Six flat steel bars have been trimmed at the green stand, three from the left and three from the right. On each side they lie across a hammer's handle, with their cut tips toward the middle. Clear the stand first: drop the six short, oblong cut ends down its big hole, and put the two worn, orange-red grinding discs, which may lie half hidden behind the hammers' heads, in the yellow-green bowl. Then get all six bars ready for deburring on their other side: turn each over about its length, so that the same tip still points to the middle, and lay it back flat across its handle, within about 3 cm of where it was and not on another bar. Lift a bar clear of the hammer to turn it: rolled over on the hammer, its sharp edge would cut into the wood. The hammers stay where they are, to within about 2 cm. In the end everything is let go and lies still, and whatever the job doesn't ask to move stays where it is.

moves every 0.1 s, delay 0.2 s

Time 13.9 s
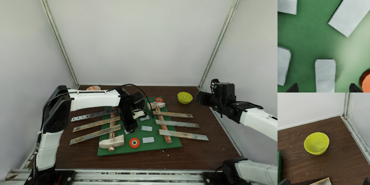C538 R600612384511551585597511480088 L491652353508600506547502412063

L498517498
L499513498
L499510499
L499509498
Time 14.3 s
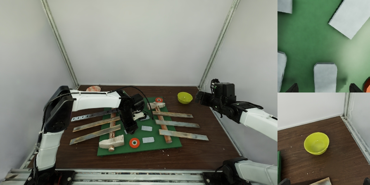C538 R600612384511551585597511480088 L491655353507600506547502411063

L498509498
L498509498
L497507498
L499504499
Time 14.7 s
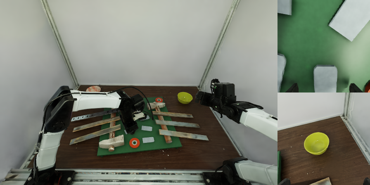C538 R600612384511551585597511480088 L490656353507600506546502411063

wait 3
L500503500
L500506500
L500506500501500500460
L500506500501500500460
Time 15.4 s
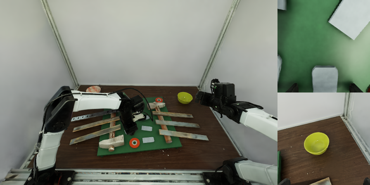C538 R600612384511551585597511480088 L490657353507600506546502411063

L498503499500500501463
L497503498499500501484
L497503499500500501484
L497503499500500502484
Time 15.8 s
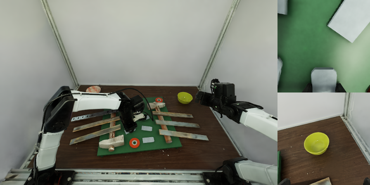C538 R600612384511551585597511480088 L491657353509599507546502411029

L497485499
L496467498
L499460512501502500490
L503456527504504498490
L503462533505505497490
L499477539505506499490
